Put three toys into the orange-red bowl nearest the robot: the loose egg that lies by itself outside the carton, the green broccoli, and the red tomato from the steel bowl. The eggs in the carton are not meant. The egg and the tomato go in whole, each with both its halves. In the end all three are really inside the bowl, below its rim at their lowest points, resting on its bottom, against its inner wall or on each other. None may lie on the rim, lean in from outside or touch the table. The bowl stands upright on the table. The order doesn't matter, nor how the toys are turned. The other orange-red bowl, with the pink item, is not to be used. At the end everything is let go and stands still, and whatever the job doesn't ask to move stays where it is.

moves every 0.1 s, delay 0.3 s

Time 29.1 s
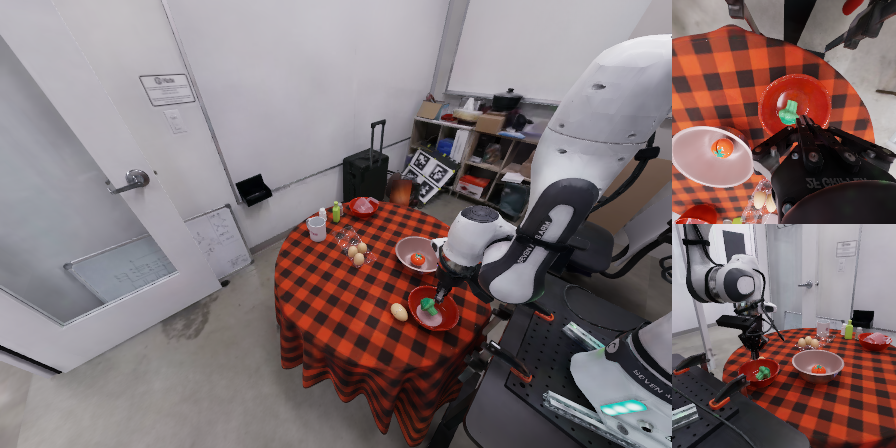C539 R576662349499600500440499420000e610496323

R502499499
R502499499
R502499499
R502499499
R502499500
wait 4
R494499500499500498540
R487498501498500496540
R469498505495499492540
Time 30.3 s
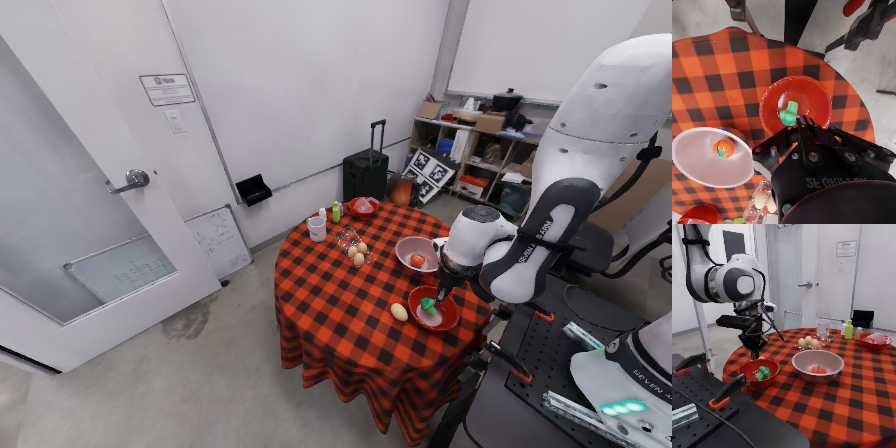C539 R576662349499600500439499420000e610496323

R452497508492499488540
R440499510489500485540
R433503510487501483539
R431513509485501482529
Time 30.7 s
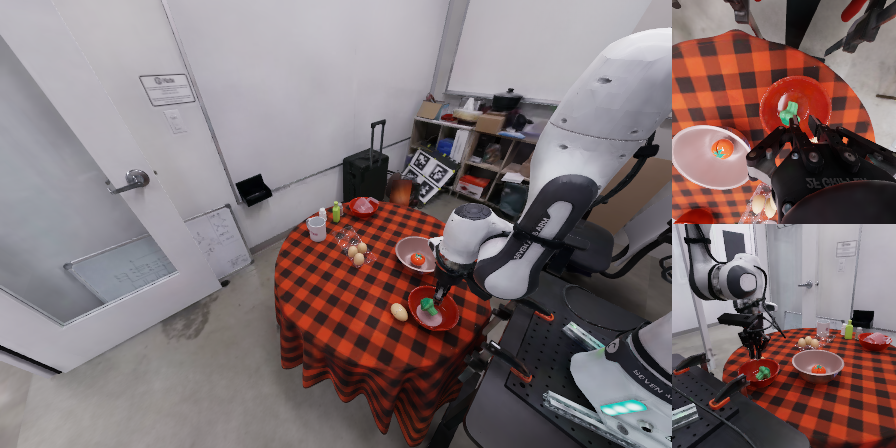C539 R575661350505600497441500419027e610496322

R430524508484501481520
R438539505486502484511
R445550503489502488500
R462552499492503492500
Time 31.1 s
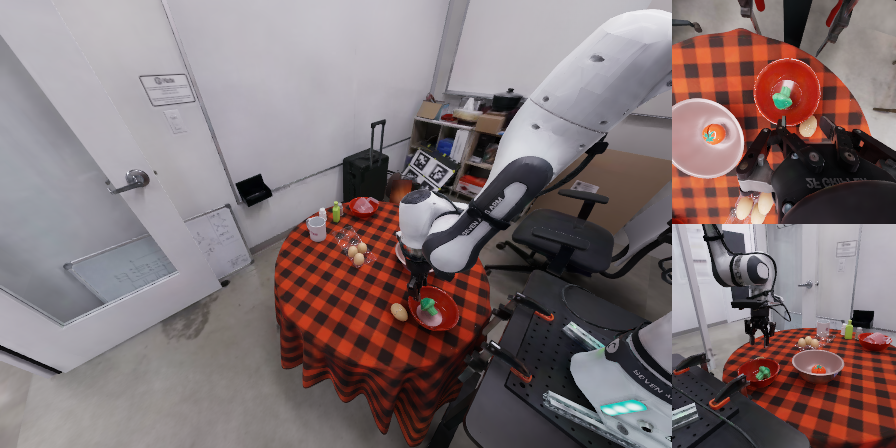C539 R560656353522597487444502417064e605499323

R475548496495504495500
R484535495496504498500
R488522495498504499500
R489513495498504499500
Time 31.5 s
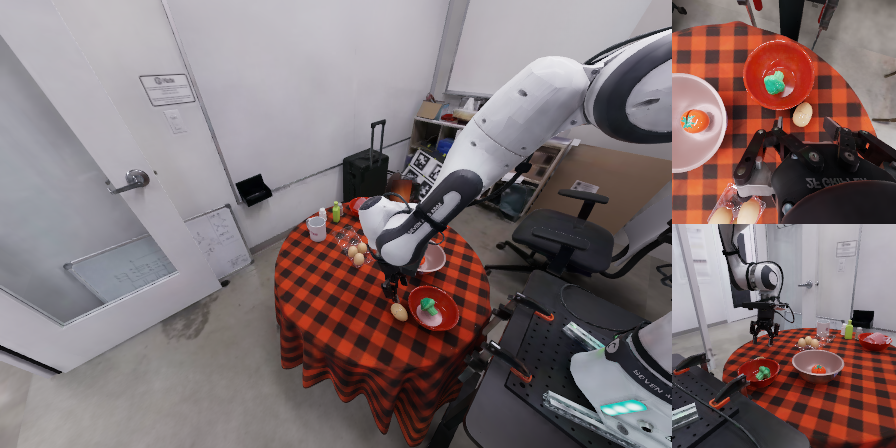C539 R548664356534592479446501416070e594512329

R490509495499504500500
R491509494499504500500
R492510493499504500500
R492510493499504499500
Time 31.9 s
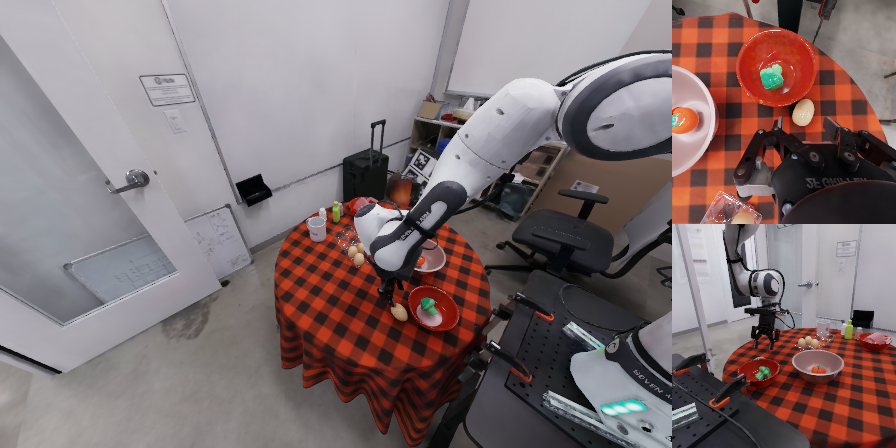C539 R547669356535591478445501416070e591517332

R492510493499504499500
R492509493498503500500
R493509493
R493508494
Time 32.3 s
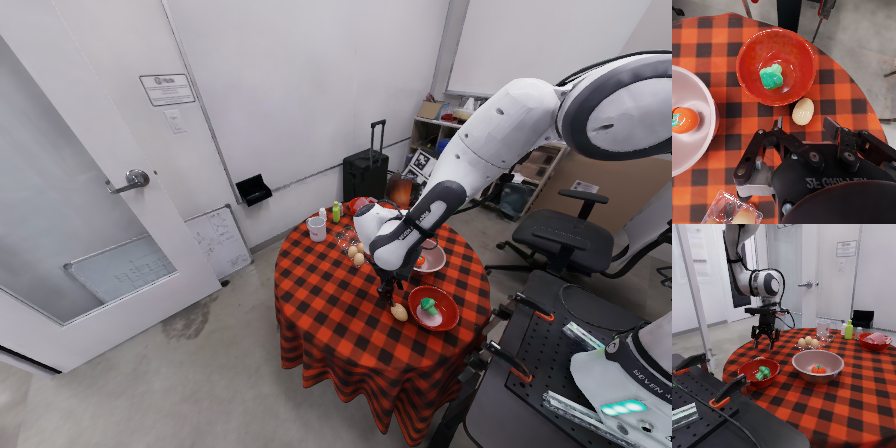C539 R547669356535591478445501417070e591517332

R493508494
R493508494
R493508494
R493508494
R494507495
R496505497
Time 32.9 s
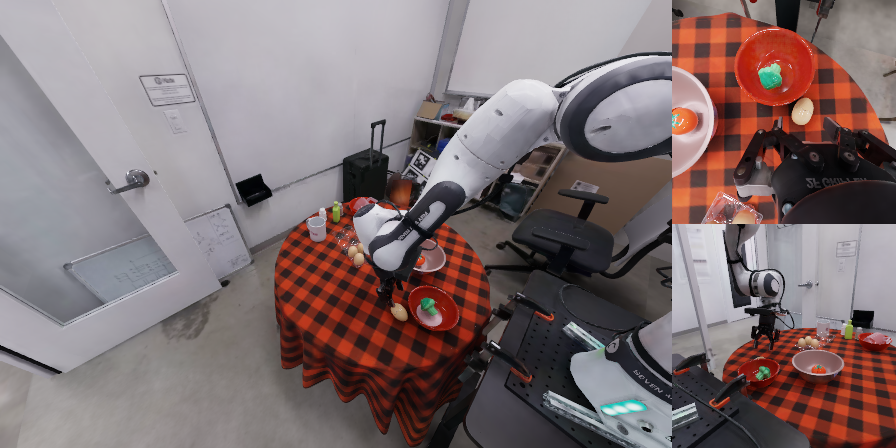C539 R546669356535591477444500417070e590518332

R498503499
hold
hold
R501498500
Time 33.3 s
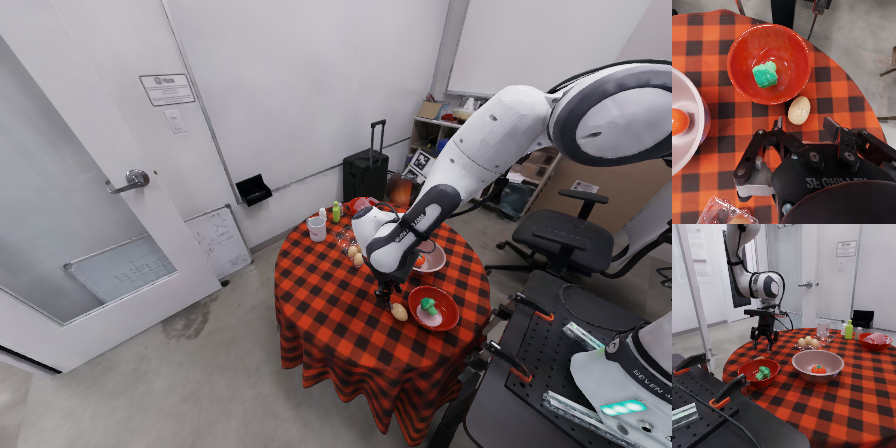C539 R545671354534591475443499418070e589520332

R501498500
R501498500
R501498500
R501498500
R501498500
R501498500
R501498500
R502503499499502498500
R504509498498503496500
R506518495496506494500
R508528493494508492500
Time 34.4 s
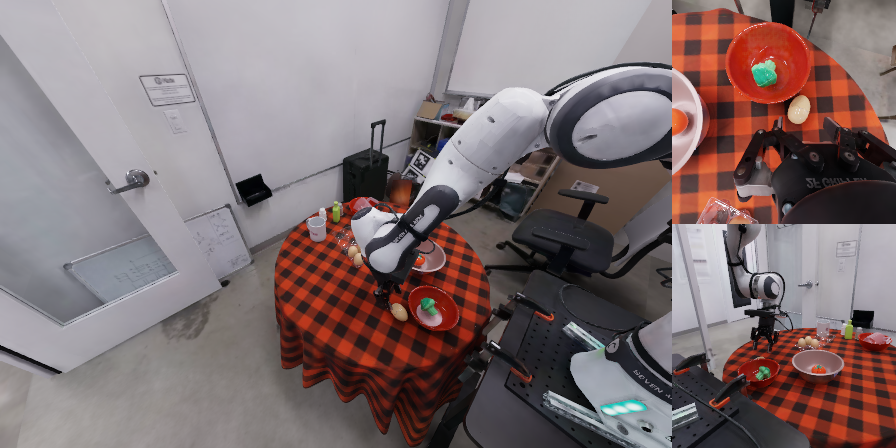C539 R544672354534590475442499418070e589521333

R508532493495507494500
R509533495497505496500
R508529497499502498500
R507523497
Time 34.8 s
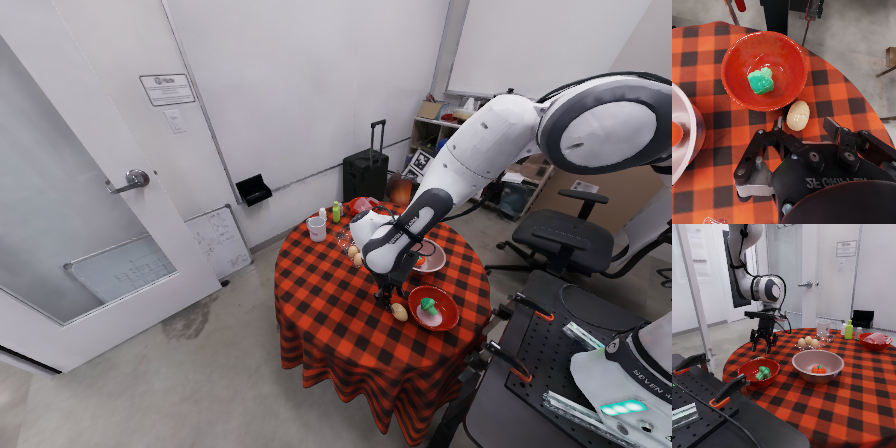C539 R547674352538587469438500422070e588524334

R504516500
R501512502
R499509504
R499508505
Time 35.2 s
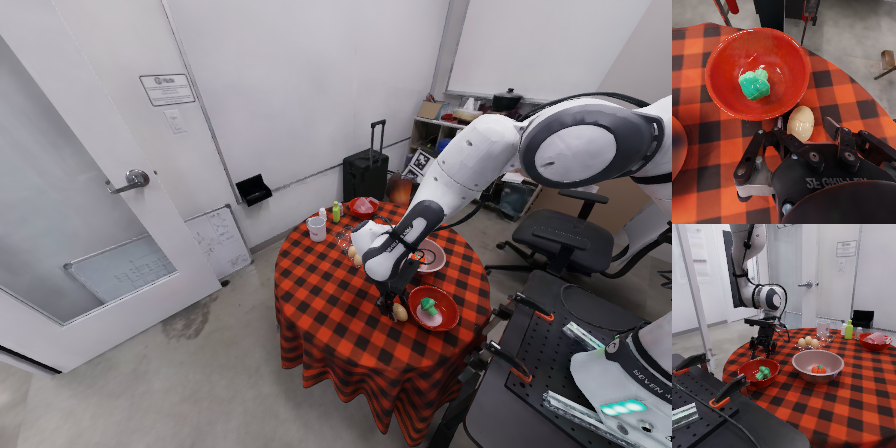C539 R550682349541585465436499423070e586529336

R499508505502500502460
R499508505502500502460
R499508504502500502460
R499508505502500502460
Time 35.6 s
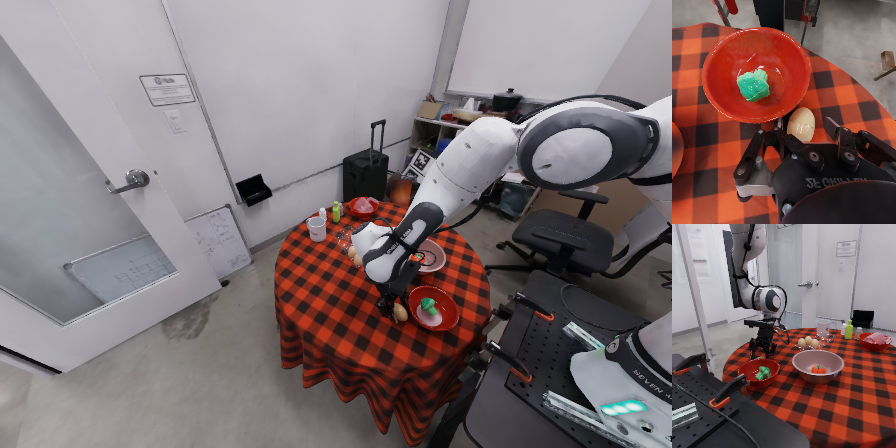C539 R550683348541584465436499423068e586530336

R499508505502500502460
R499508505502500502460
R499508505502500502460
R499508505502500502460
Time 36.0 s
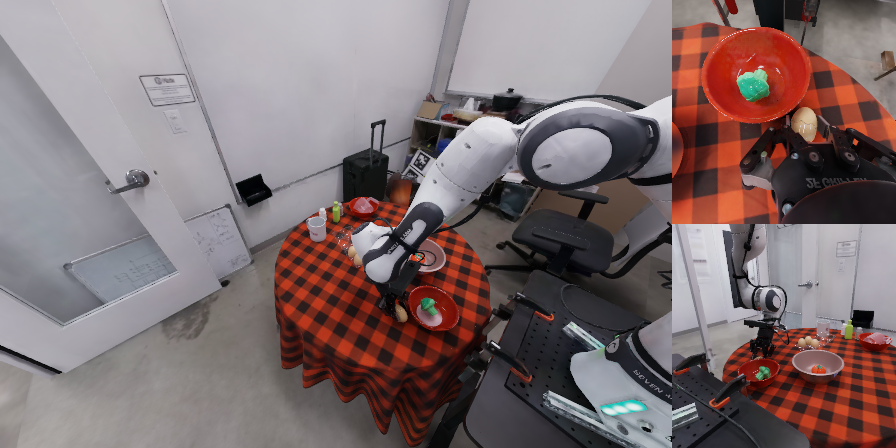C539 R550683348541584465436499423046e586530336

R499508505
R499508505
R499508504
R499508504
R499508504
R499508504
R499508504
R499508504
R499508504
R496502507
R494496509
R490485512
R488475514
R491461512502500502490
R496448510502499502490
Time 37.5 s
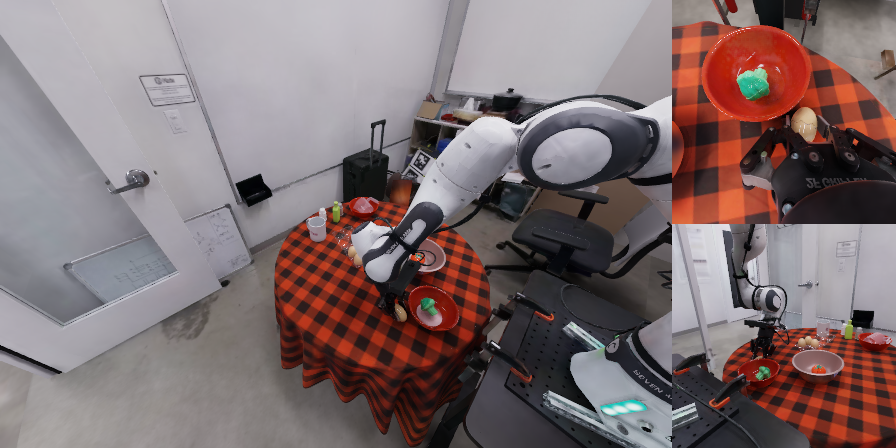C539 R549683349540585466436499424046e586530336

R513438505506499507490
R531432499510499512490
R549441492514499517490
R564450485516499519490
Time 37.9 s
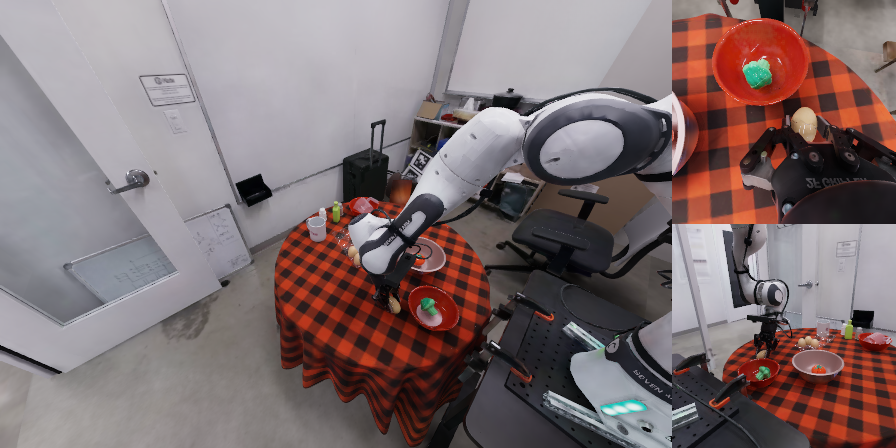C539 R544677355536588469435500424046e588526335

R575463479518498520490
R580472475518497520490
R576481474516496517490
R569488475512496513490
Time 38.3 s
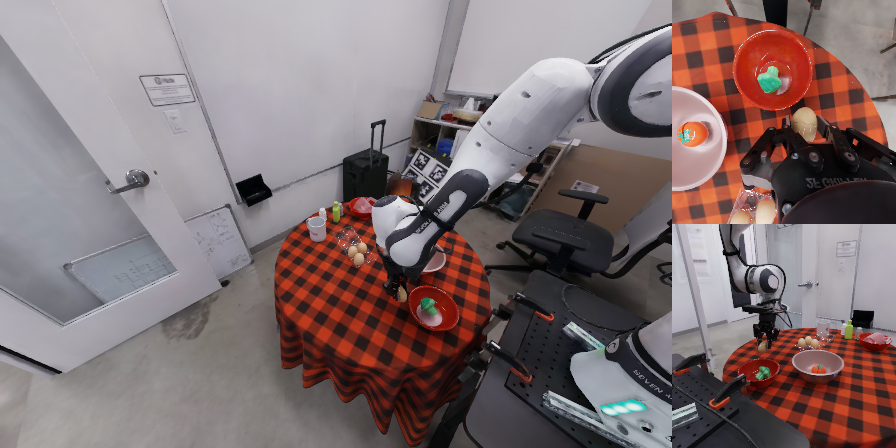C539 R551664357519596481433499425046e598508329

R551493480508496508490
R535497485504496504490
R519496490502495502490
R508494494501495501490
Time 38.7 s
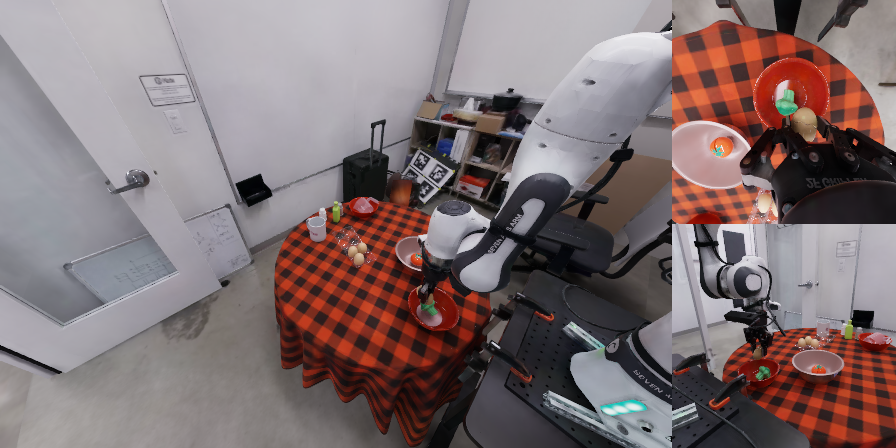C539 R570662352502600497433500426046e607498323

R504493495501495500490
R503493496500495500490
R503493496500496500490
R504493496500496500490
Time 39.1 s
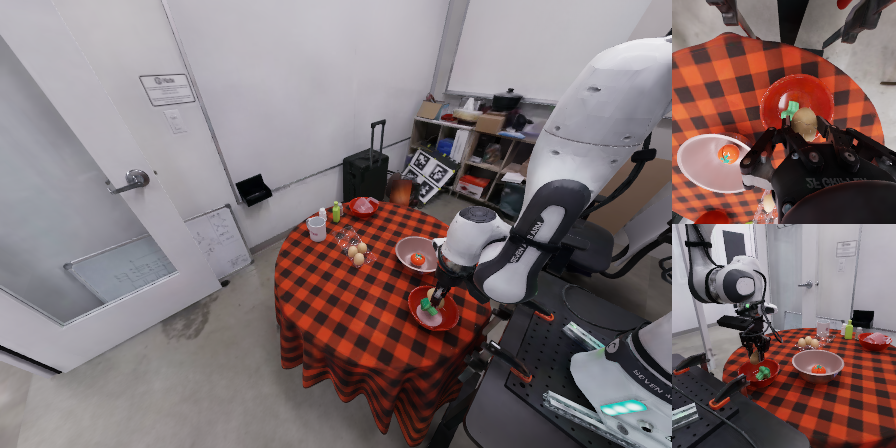C539 R576663350500600499433499426046e609497323

R504493496500496500490
R504493496500496500490
R504493496500496500490
R504493496500496500490
R504494496500496500490
R503495497
R503496498
R502498499
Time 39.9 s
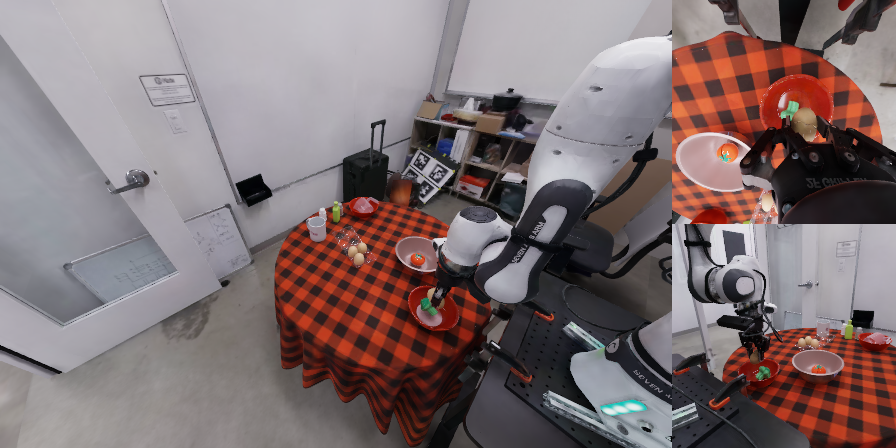C539 R576663350499600500434499425046e609496323

R502499499
hold
hold
R504501493500509499490
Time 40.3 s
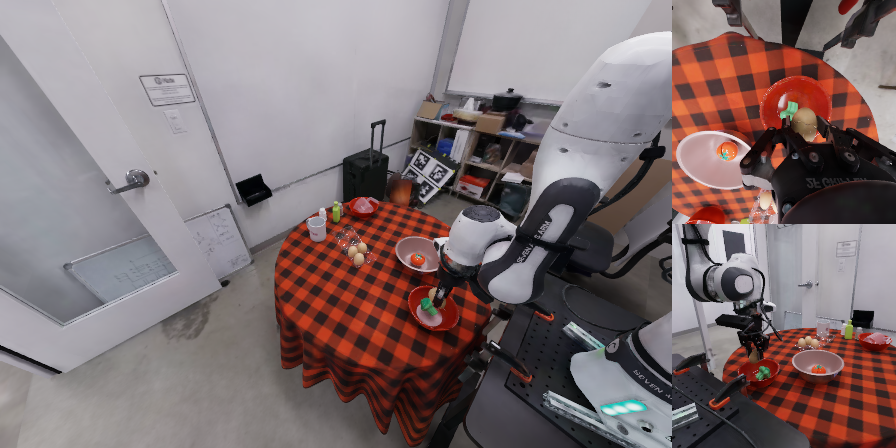C539 R577662349499600500436499423046e610495322

R506503487500517499490
R508510483500532499490
R506517480500543500490
R504528484501540500490
R502540487500534500490
R500544491500522499490
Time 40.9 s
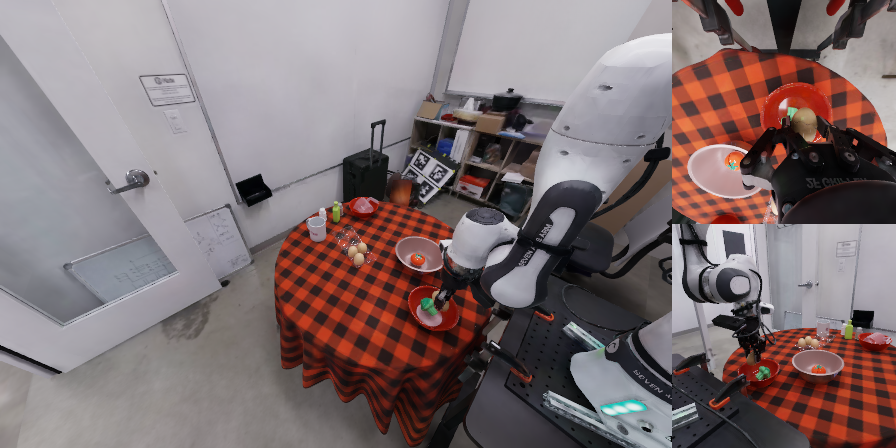C539 R579662347500600499423499436046e609496322

R498546495500514499490
R496539499500508499490
R494532500500505499490
R493524500500504499514
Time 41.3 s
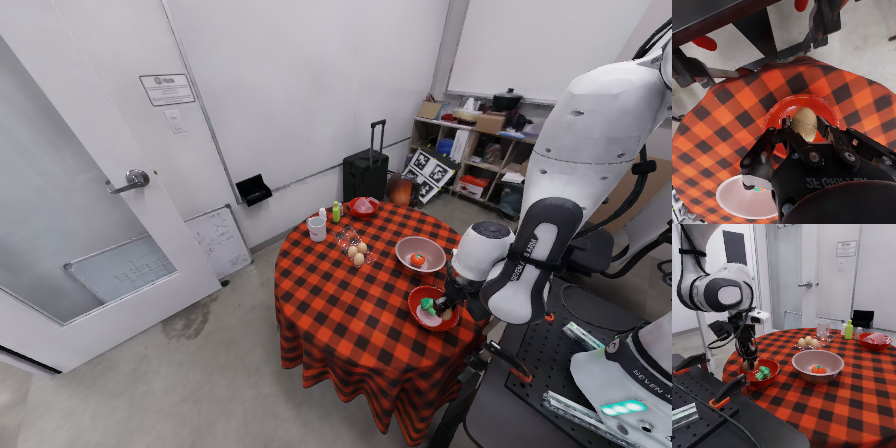C539 R581669343499600500408499460046e603501324

R493518500500504500511
R493513500500504500511
R494510499500504500500
R495509499500504500500
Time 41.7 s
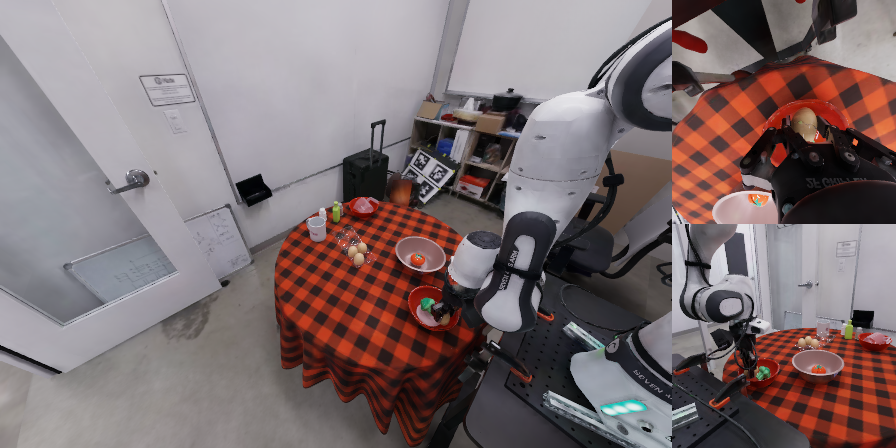C539 R581676343500600500407500463049e598507328

R495509499500504500500
R495501499500504500500
R495492500500504500500
R496477508500504500500
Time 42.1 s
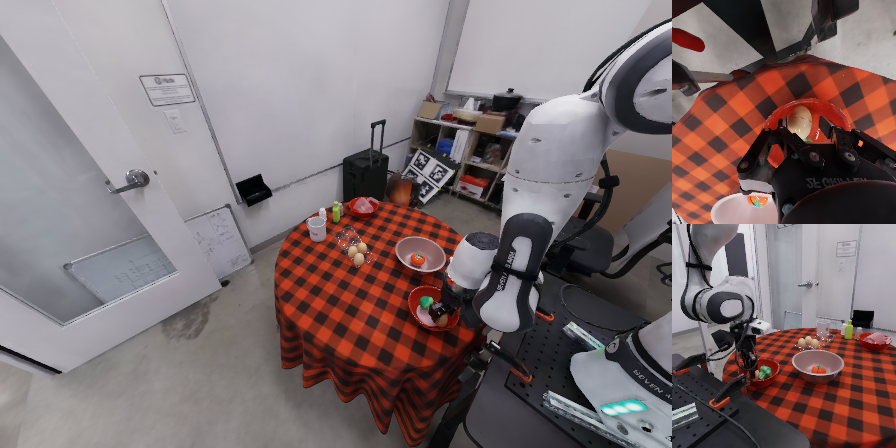C539 R581676343500600500407500463057e598508329

R497464516500503499500
R501457538499503499527
R504455559499503498527
R507463577499502499524
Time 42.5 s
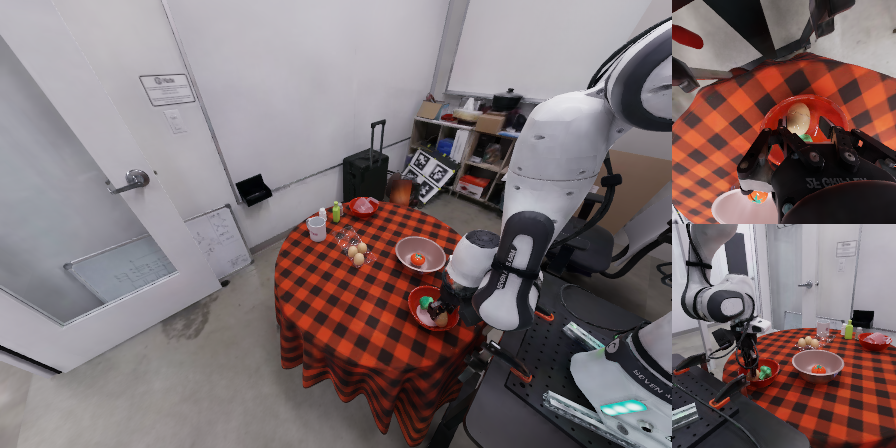C539 R580674344499600501407499463057e600506328

R507473589499501499515
R506486593498500498505
R504497593498500498500
R500507591497500498500
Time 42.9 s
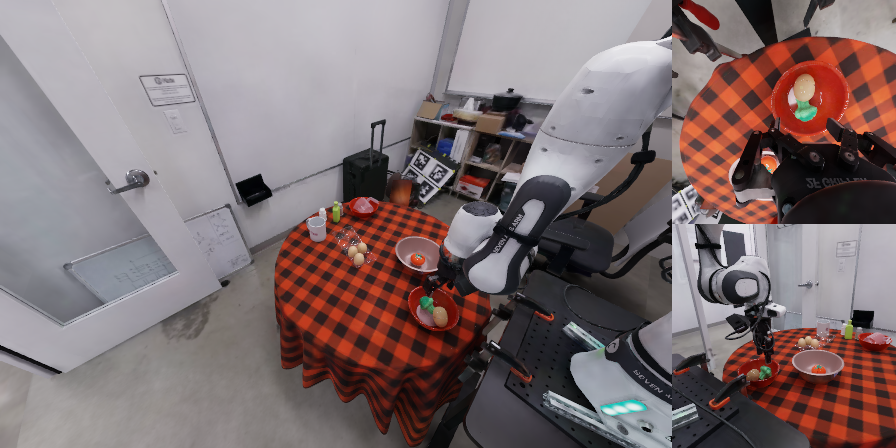C539 R580662361498600502406499466081e610497325

R498517588497499498500
R496527576497499498500
R495535566497499498500
R493539544497499499500
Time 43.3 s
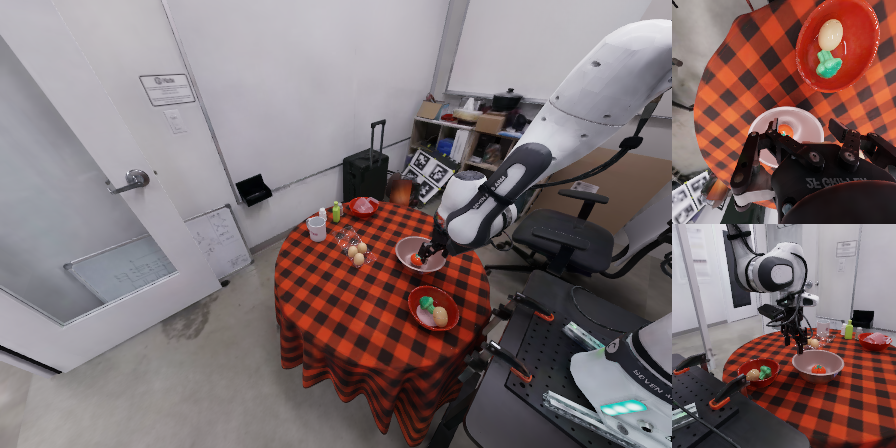C539 R583656389498600502406499466084e617498331

R492539528497499499500
R492531514497500499500
R491522506497500499500
R492515502
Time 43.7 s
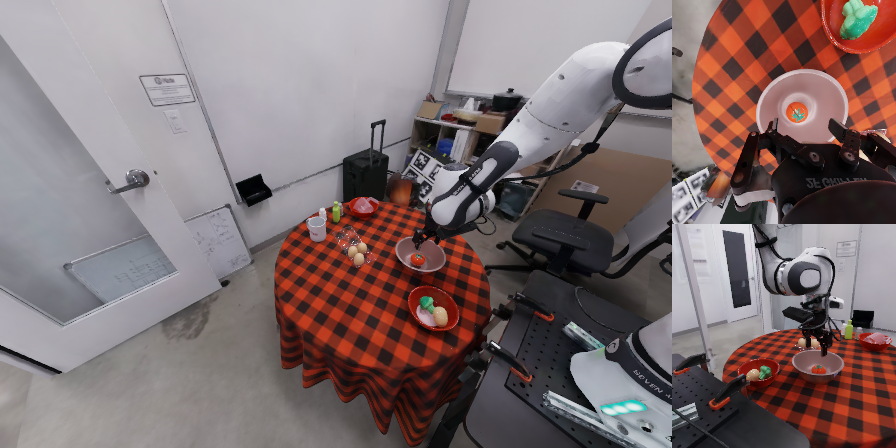C539 R584660407499600502406500466084e616506340

R493510501
R493509499
R493510499
R494510498
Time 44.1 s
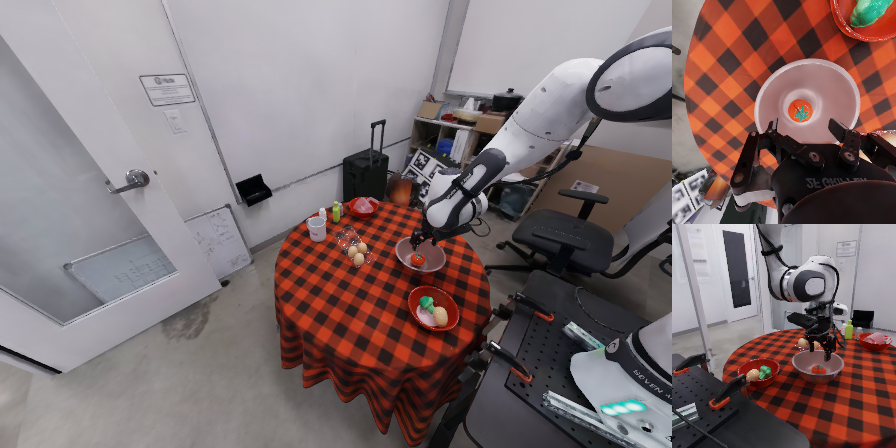C539 R583665410499600502406500466084e615510344

R494510498
R494510498
R494510498
R494510498
R494509498
R495508499
R497505500
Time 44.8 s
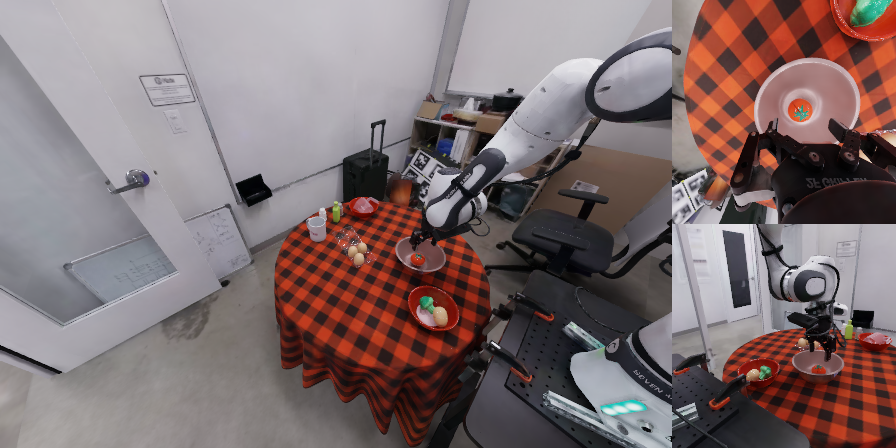C539 R583665410500600501406500466084e615510344

R498502500
hold
hold
hold
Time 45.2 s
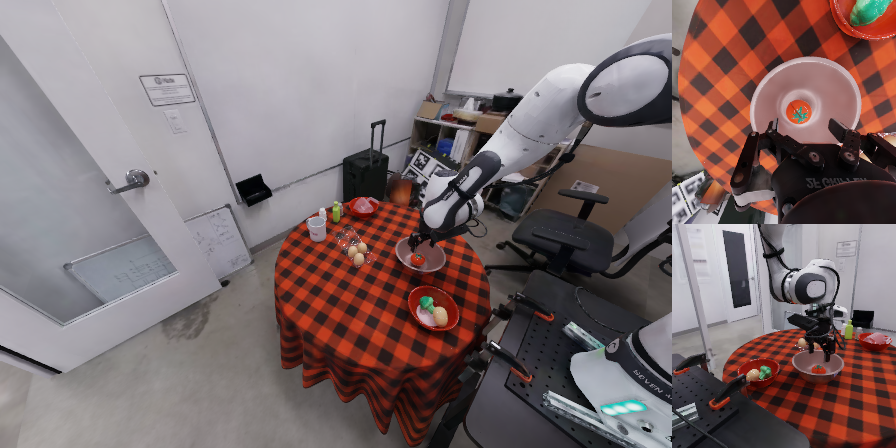C539 R582667410500600500406500465084e614512345

hold
hold
hold
hold
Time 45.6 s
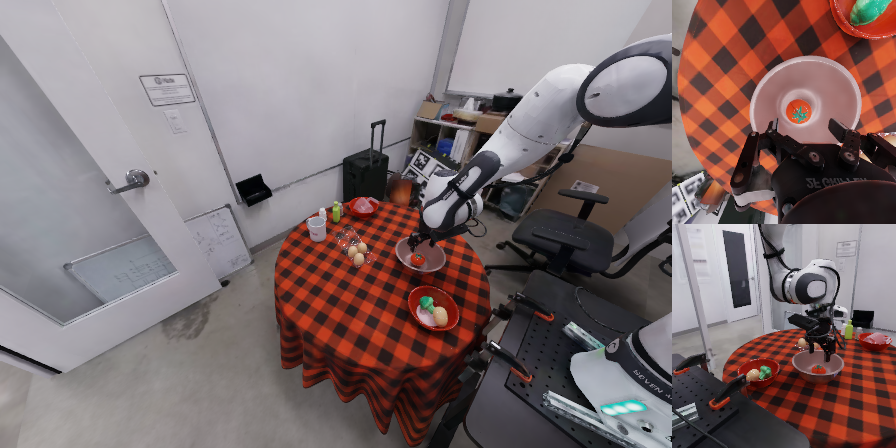C539 R582667410500600500406500465084e614512345

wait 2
R500508501
R499516502
R498530503
R497541505
R497544506
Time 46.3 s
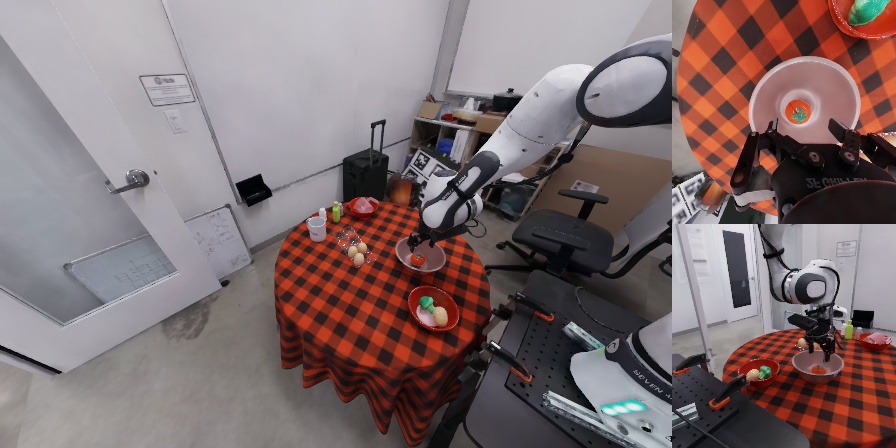C539 R582667409500600499406500466084e614513346

R496542508
R496533508
R496523508503500501500
R496513508503500501500
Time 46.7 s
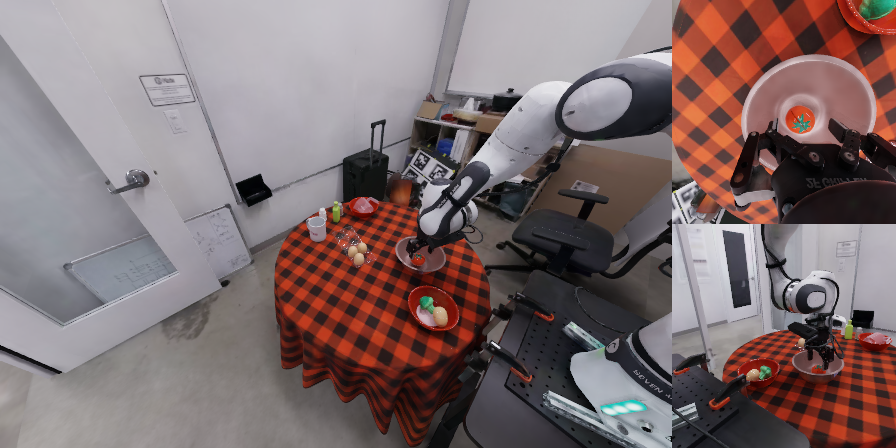C539 R582677409501600497406500466084e612519349

R497506508503500501500
R497503507503500501460
R498503506503500501460
R499503505503500501460
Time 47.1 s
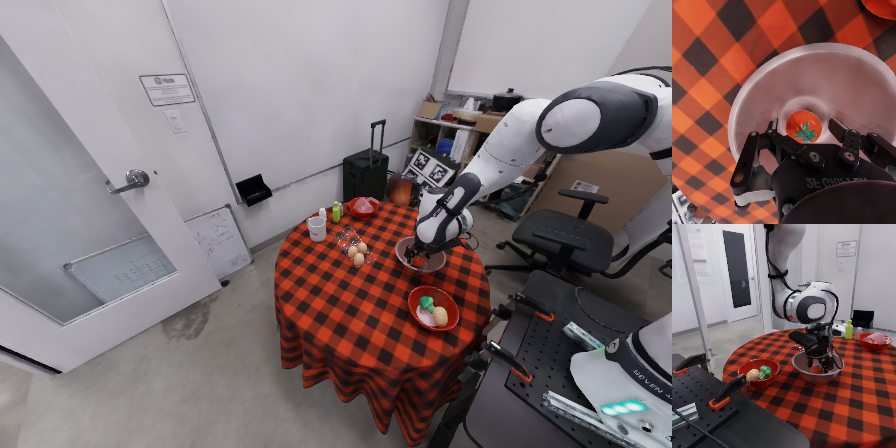C539 R582684409501600497406500466084e610524352

R499503505503500501460
R499503505503500501460
R499503504503500501460
R499503504502500501460
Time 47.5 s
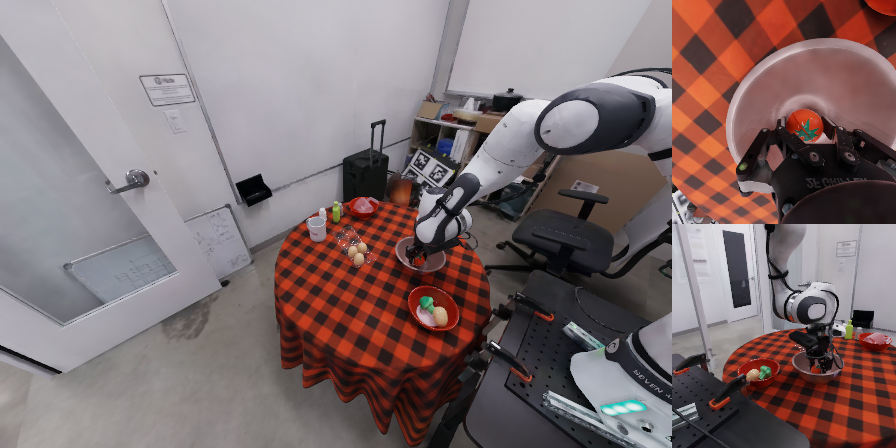C539 R581684409501600498406500466060e610525352

R500503503502500501460
R500503503
R500503503
R500503503
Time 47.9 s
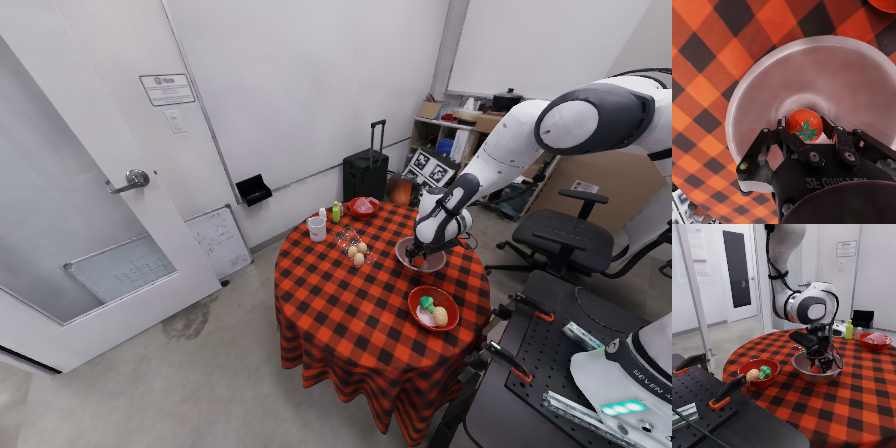C539 R581684410501600498406500466059e610525352

R500503503
R500503503
R501503502
R501503501
R501503500
R502503500
R502503499
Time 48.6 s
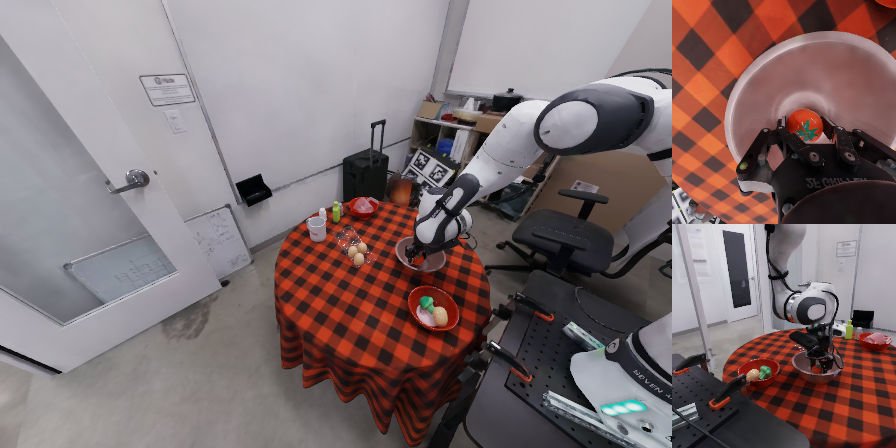C539 R581684411500600499406500466059e610525353

R502495499
R502487499
R502471498
R502455497
R500433485
R500417471
R498417445
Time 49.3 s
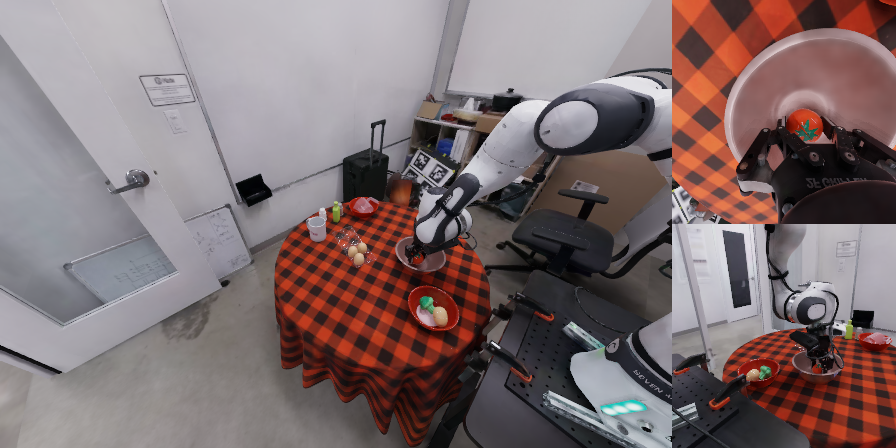C539 R580683412500600501406500466059e610524352

R496424423497500498490
R495443405497500498490
R496460395497500498490
R497475394
